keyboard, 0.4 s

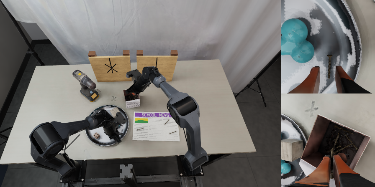R -42 816 514, -39 92 6, 77 29 57, 5. L -158 904 294, 1 100 0, 63 0 -78, 21. Camera 942, 0 85 53, 100 0 0

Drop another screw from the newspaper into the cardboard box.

R> f4 s1 x5
